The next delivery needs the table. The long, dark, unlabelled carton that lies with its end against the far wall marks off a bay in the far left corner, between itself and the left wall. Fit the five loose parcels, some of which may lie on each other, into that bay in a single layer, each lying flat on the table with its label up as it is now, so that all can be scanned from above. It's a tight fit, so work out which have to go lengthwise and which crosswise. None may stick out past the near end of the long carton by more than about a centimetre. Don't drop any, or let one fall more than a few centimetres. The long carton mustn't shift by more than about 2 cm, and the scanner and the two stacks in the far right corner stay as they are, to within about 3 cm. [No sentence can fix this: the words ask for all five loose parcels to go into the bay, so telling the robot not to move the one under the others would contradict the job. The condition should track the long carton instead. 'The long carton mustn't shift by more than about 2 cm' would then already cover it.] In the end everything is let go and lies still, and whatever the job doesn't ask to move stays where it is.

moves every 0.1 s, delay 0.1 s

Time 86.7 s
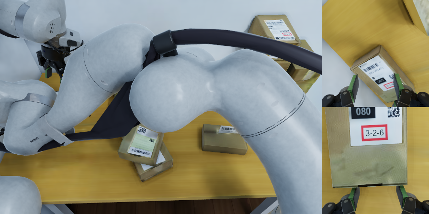C549 R396673360498596528599499512070e506567317 L400650407476597494584517449069e415521311

R475505549517509508500 L516502500493531501500
R476506551517508508500 L511507508493531501506
R478506551517506508500 L507512515493531502500
R480505552517504508500 L503518522493531501505
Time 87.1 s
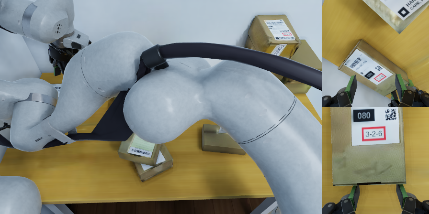C549 R393674374496591541600502504070e503572316 L407650407477597495565512425076e416521312

R482504552518503507500 L501522529494531501500
R483503552518502507500 L500525533494531501505
R484502549517502507500 L499524533494530501500
R484502536514501506500 L498519526495523501500
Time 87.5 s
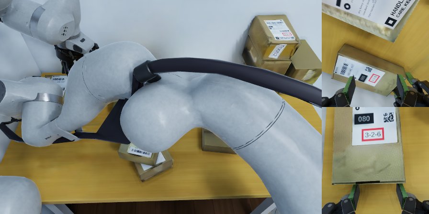C549 R393674388494585552600506502070e502578317 L408655413476597496542507409081e416525317

R484502532513501506500 L498517524496521501500
R484501528513501506500 L497514522497520501500
R484500527513501506500 L497512521497520501500
R485500523511500505500 L497510518497517501500
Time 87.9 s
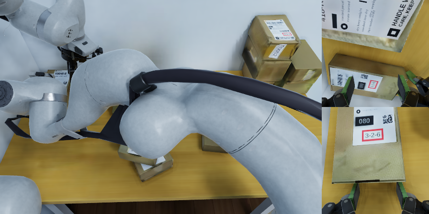C549 R392675396493581558600508502070e502583317 L409659418476597497526504404081e415529322

R485500519510500505500 L497510517497515501505
R486500517510500505500 L497510516498514501505
R486500516510500504500 L497509515498514502505
R487500515510500504500 L497509514498514502500
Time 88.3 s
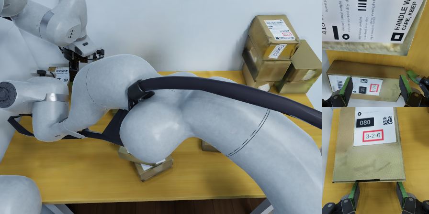C549 R392675399492579560600509501070e501586317 L410661421476597497518502402086e415531325

R487500513509499504500 L497508513498512501500
R488500512509499504500 L497508512498511501500
R488500512508499504500 L497508512498511501500
R488500510508500504500 L496506510498510501500
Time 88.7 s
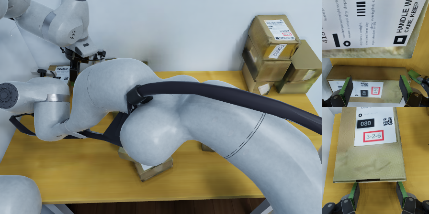C549 R391675402491578562600510501070e501588317 L410662423475597498510501401087e415532327

R488500508507500504500 L496505508499508501500
R488500506507499503500 L495504506499506501500
R489500505507499503500 L495503505499505501500
R489500504507499503500 L496503505499505501500
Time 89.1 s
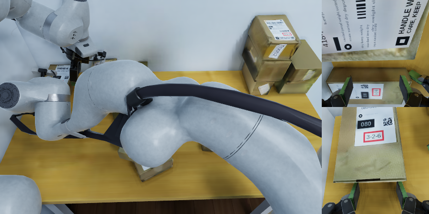C549 R391675403491577563599511501070e501590317 L410663424475597498507500400087e415533327

R489500504507499503500 L496503505499505501500
R489500504507499503500 L496503505499505501500
R489500504507499503500 L496503505499505501500
R489499504506499503500 L496503504499505501500
R489499504506499503500 L496503504499504501500
R490499504506499503500 L497502502499503501500
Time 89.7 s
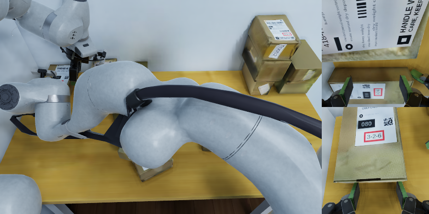C549 R391675403491576564599511502070e501590317 L410663425475597499505500400087e414534328

R491498504505500503500 L498501501
R492497504505500503500
R492497504504500503500
R492497504504499503500
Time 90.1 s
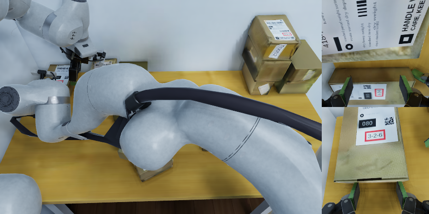C549 R390675403491576565599511502070e501591316 L409664426475597499504500400087e413534328

R492497504504499502500
R492497504504499502500
R492497504504499502500
R492497504504499502500
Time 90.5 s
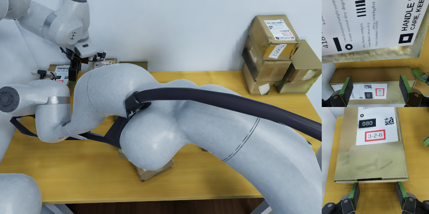C549 R390675403491576565599511502070e501591316 L409664426474597499503500400087e413534328

R492497504504499502500
R493497504504500502500
R495497504503500502500
R497497504
